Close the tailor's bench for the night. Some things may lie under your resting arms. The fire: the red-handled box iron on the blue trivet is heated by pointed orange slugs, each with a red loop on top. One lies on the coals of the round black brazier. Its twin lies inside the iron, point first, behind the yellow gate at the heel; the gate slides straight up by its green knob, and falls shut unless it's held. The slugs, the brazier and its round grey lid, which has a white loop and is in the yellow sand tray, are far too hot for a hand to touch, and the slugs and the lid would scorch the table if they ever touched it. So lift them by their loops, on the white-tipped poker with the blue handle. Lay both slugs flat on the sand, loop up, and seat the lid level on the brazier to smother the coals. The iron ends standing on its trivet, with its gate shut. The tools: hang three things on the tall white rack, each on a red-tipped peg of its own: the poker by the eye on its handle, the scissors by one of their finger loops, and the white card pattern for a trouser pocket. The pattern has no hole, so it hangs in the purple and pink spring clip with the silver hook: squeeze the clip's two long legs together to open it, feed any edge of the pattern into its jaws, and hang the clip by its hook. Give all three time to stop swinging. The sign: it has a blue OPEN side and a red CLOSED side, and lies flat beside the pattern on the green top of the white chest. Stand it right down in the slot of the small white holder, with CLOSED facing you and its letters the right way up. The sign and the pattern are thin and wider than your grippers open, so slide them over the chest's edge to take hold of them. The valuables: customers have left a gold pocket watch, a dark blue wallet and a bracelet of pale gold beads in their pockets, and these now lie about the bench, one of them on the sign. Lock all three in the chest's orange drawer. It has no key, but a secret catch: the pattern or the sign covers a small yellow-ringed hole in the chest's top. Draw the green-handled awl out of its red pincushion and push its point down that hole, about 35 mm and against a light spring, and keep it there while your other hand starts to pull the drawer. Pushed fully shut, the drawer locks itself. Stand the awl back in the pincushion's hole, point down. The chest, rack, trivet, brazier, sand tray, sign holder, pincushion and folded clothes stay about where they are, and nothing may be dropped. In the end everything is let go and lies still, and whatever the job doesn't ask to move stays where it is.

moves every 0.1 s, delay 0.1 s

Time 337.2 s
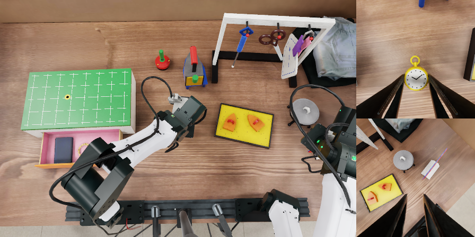C571 R602676295533587537574500433030 L501716318504594535599500487045

L479483487503498497490
L476481485504497497490
L470479480503497497490
L480481488504498497490
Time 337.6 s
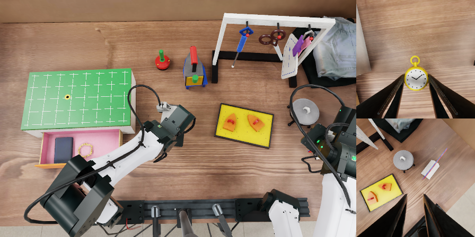C571 R602676295533587537574500433030 L492714310503594534599501489045

L479482490504498497490
L475482487503498498490
L468480482502498498490
L480482490504500497490
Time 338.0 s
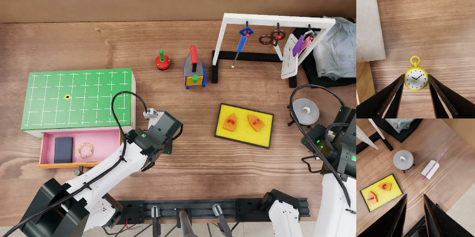C571 R602676295533587537574500433030 L483710304502594534600501493045

L479482491504500497490
L474482489
L467480486502500499490
L479483493503501498490
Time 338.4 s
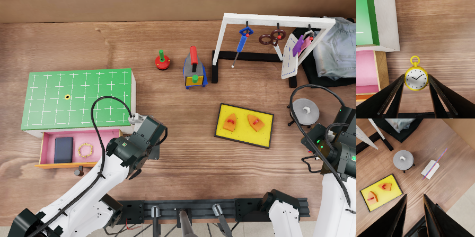C571 R602676295533587537574500433030 L473705298501594534600500496045

L478485495503502498490
L472485494502501499490
L465482492
L478486497503503499490
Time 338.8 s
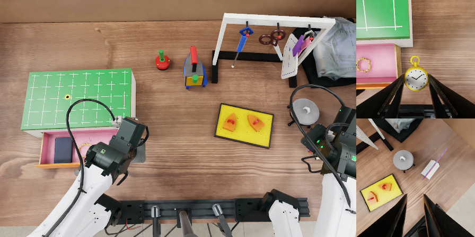C571 R602676295533587537574500433030 L463701295500594534600500501045

L477490502503504499490
L471493504502503499490
L463492505503503500490
L477492505504506500490
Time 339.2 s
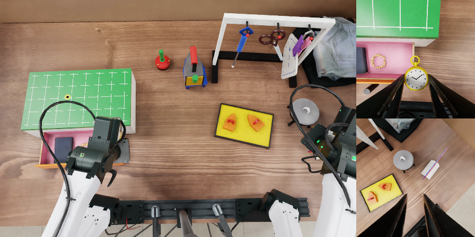C571 R602676295533587537574500433030 L453699295498594533600500505045

L481501507503507500490
L478509510503506500490
L470516512503504500490
L481513507502505500490
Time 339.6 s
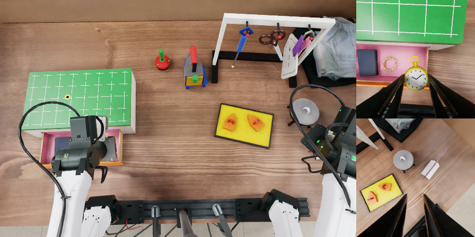C571 R602676295533587537574500433030 L442701297497594534600501508045

L494505504502507500490
L502497504504506500490
L501504505504504500490
L501512505504503500490
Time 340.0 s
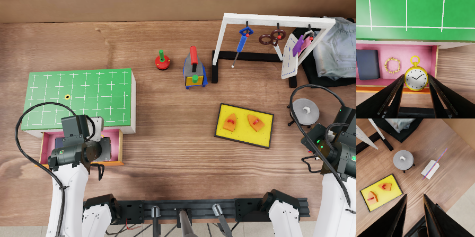C571 R602676295533587537574500433030 L438705297497595532600501505045

L501521503503502499490
L501522502503502499490
L501515501502502499490
L501511502503502499490
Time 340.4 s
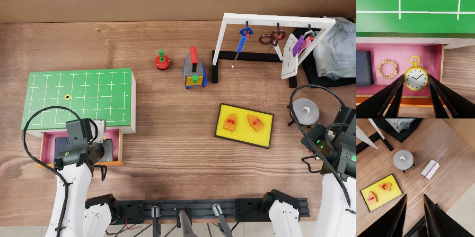C571 R602676295533587537574500433030 L438712297498595533600501504045

L500510504504501500490
L501510504503501500490
L501509503
L500506504
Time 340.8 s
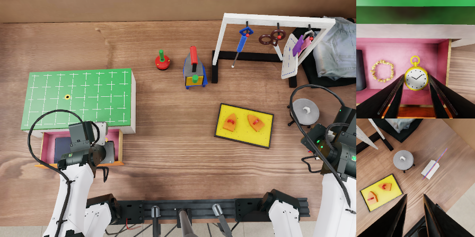C571 R602676295533587537574500433030 L438717297498594533600501504045

L501505505503501500490
L501504506503502500490
L501505507503502500490
L502503507503502500490
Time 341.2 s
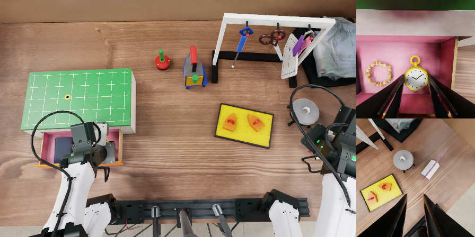C571 R602676295533587537574500433030 L438720297498594533600501504045

L502500505503502500490
L501499504503501500490
L501499503
L501499503
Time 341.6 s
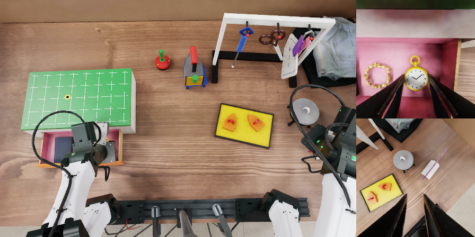C571 R602676295533587537574500433030 L438720298498594533600501504045

L501498503
L501498502
L501498502
L501498502
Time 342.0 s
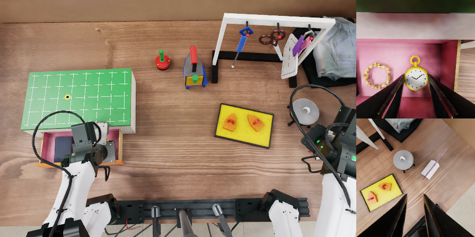C571 R602676295533587537574500433030 L438720299498594534600501504045

L501498502
L501498502
L501499501
hold
hold
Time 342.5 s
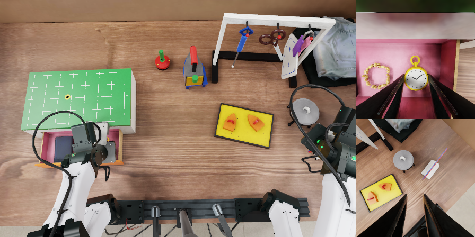C571 R602676295533587537574500433030 L438720299498594535600501504045

hold
hold
hold
L500499501500500500514
L500499501500500500514
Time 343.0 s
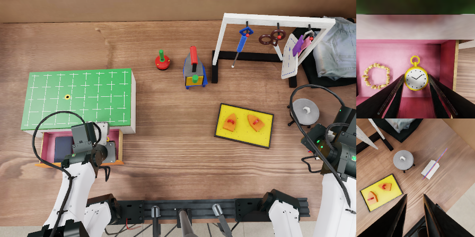C571 R602676295533587537574500433030 L438720299498594535600501504046

L500499501500500500510
hold
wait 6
L499490501
L499481502
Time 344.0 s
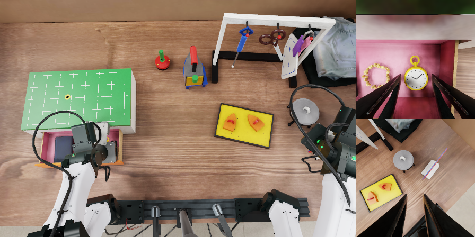C571 R602676295533587537574500433030 L438720298498594534600500503057

L499464505
L498453508503500500500
L490444505506499501492
L483440501507497501492
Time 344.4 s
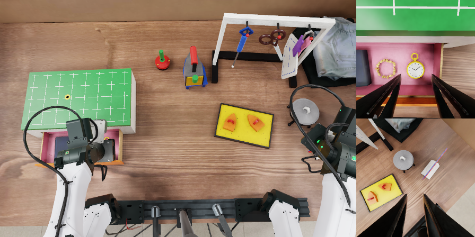C571 R602676295533587537574500433030 L439710297499595532600500503056

L473456492509496502479
L467473486510496502482
L466488478508498502492
L478494484506501501500
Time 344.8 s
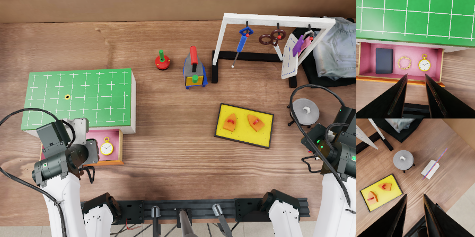C571 R602676295533587537574500433030 L429696294494591540599501512033

L480499484506503501483
L478502480506502500483
L473504475507501500491
L484506481505504500500
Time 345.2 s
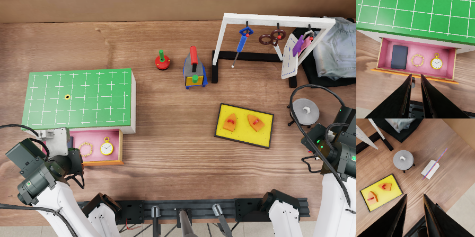C571 R602676295533587537574500433030 L418694288489588547598502519017

L488514483506505500491
L487523482506504499491
L484527480506502499500
L489533483506503499495
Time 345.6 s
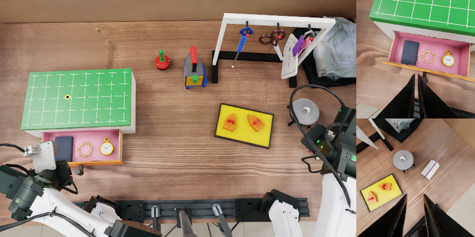C571 R602676295533587537574500433030 L410697280486585551597503522006

L493537486507503499495
L498536488506503499500
L503534499504504498500
L506533508503505499500
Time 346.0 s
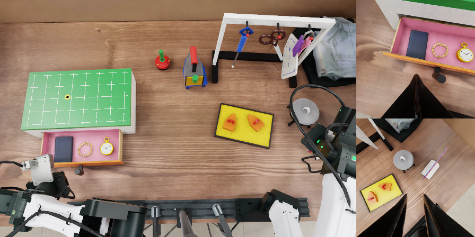C571 R602676295533587537574500433030 L405708275485583555597502523000

L508526515503503497500
L511521517502501495500
L510513522502498494500
L509510525501497493500
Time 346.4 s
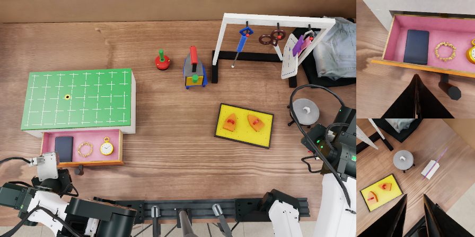C571 R602676295533587537574500433030 L404714281485580558598506517000

L508509529499495492500
L507509532499494492500
L505508534499493493500
L501506533498492494500
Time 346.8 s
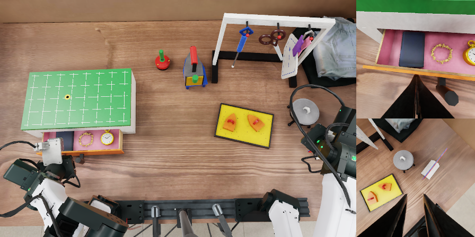C571 R602676295533587537574500433030 L406715293488580559599505514000

L498504521498492495500
L493500519499492496500
L492499519499492498500
L492499522500493499500
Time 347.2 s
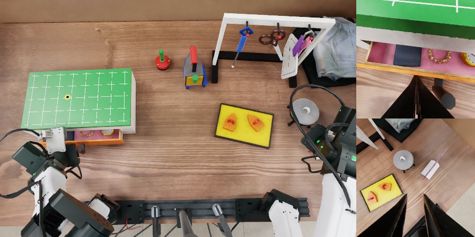C571 R602676295533587537574500433030 L407717300490581557599501516000

L493498514500494499500
L493498512500495499500
L493497513500496500500
L493497515501497500500
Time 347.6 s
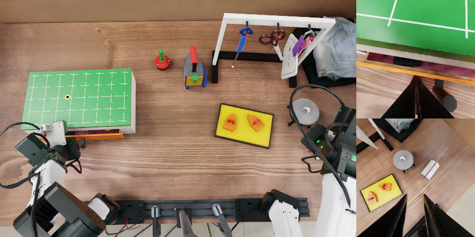C571 R602676295533587537574500433030 L406718305489582556598500520000

L494496511
L494496511
L495495513502499501500
L495495515
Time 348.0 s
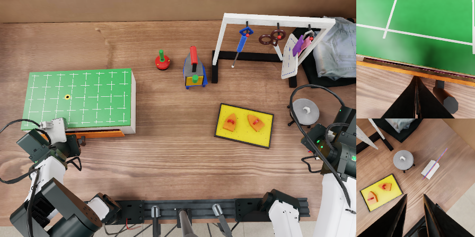C571 R602676295533587537574500433030 L406718307489583555598500521000

L495495515502500501500
L495495512
L495493512
L496492512504500501500
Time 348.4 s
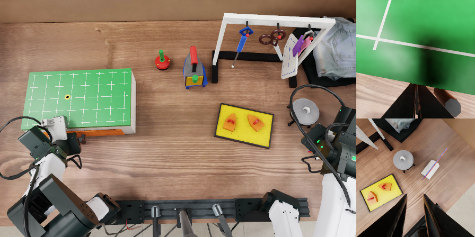C571 R602676295533587537574500433030 L406719308488583554598500521000

L496492512504500501500
L496491512504500501500
L496491512504501500500
L496491512504501500500
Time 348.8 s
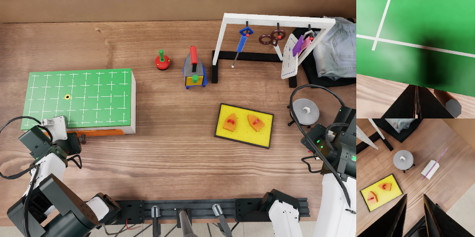C571 R602676295533587537574500433030 L406719308488584554598501521000

L496491512504501500500
L496491512504501501500
L496493506503500500500
L497494499502500500500
L498494492501500500500
L500493486500500500500
L500485476
L501480469
L504467470501499501500
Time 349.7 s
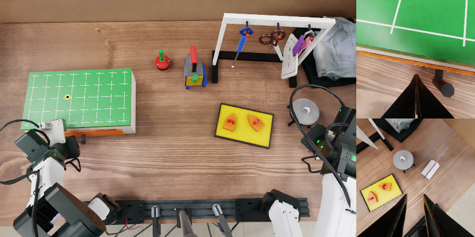C571 R602676295533587537574500433030 L407715303488584552598500522000

L508458475500500501500
L506447483501499502500
L501439488502498504500
L498458494502498504500
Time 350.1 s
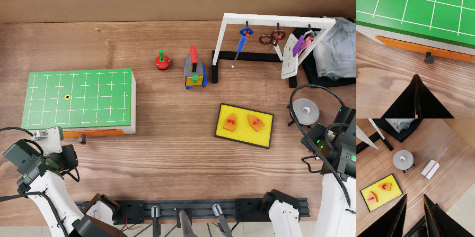C571 R602676295533587537574500433030 L411703293490587549597498523000

L494478498503499503500
L495495498
L497498498
L498498499
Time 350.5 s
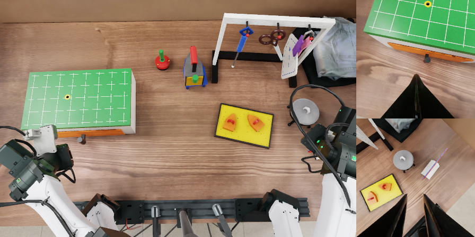C571 R602676295533587537574500433030 L411695292487585551597500524000

L498498499
L498498500
L499498500
hold
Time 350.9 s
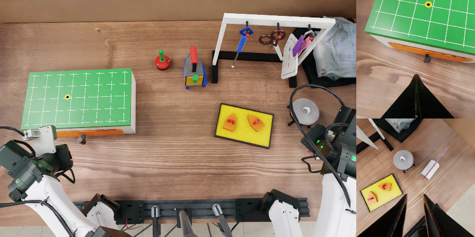C571 R602676295533587537574500433030 L411695292487585551597500524000

hold
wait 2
L500500500499500500540
L500500500499500500540
L499500500500500501540
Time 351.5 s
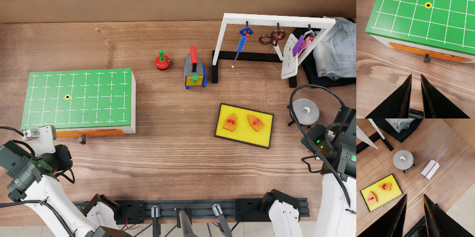C571 R602676295533587537574500433030 L410694292488585551597500524028

L500501500500500501521
L500501500500500500511
hold
hold
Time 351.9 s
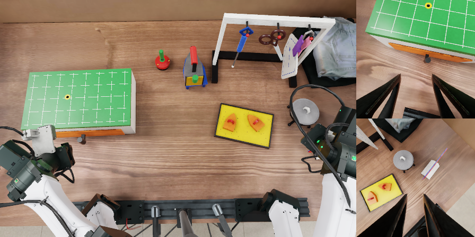C571 R602676295533587537574500433030 L410694292488585551597500524059

hold
hold
hold
hold
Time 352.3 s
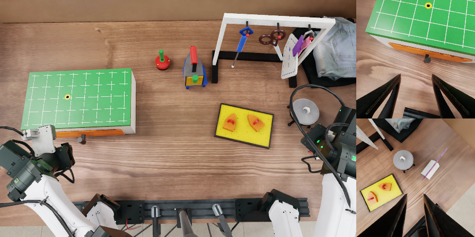C571 R602676295533587537574500433030 L410694292488585551597500524059

hold
hold
hold
hold
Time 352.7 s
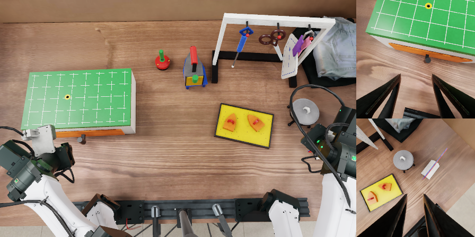C571 R602676295533587537574500433030 L410694292488585551597500524059

hold
hold
hold
hold
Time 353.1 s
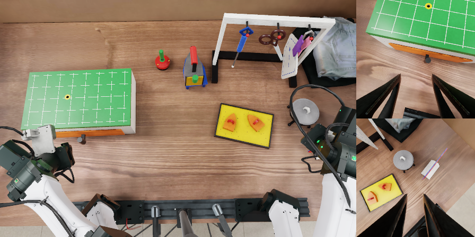C571 R602676295533587537574500433030 L410694292488585551597500524059

done
